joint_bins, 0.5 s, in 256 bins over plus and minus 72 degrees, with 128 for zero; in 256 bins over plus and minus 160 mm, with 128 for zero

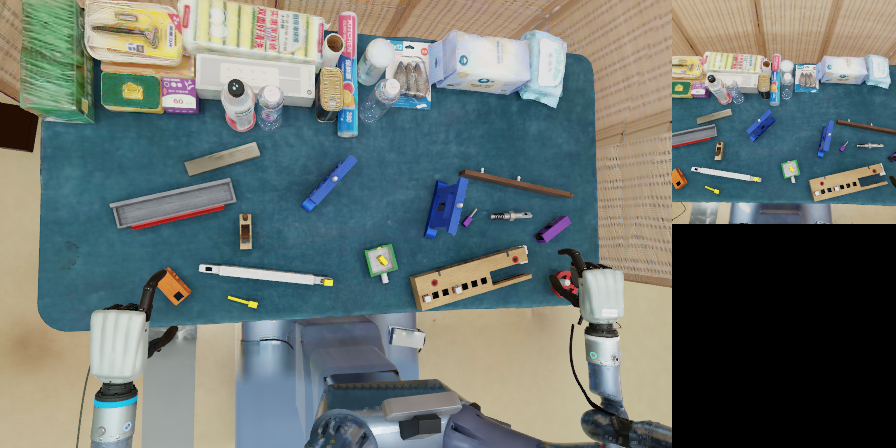R joints 1 -63 -1 -105 -92 91 -22, 290 -387 209, 44 39 -81, 86 8 50, 54, tips -21 89 126, -36 131 142, -40 78 98, -55 78 85, -68 79 71. L joints 4 -55 6 -98 99 94 -11, 247 395 232, 43 -51 -74, 88 6 47, 105, tips -2 68 143, 10 159 146, 17 79 86, 33 80 75, 51 81 70. Camera 352 246 948, 4 -20 -98, -1 -98 20

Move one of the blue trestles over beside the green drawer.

161 128 138 102 157 98 101 105 129 130 125 128 124 128 128 128 128 128 128 128 128 128 128 128 128 128 128 128 128 128 255 128 128 128 128 128 128 128 128 128 128 128 128 128 128 128
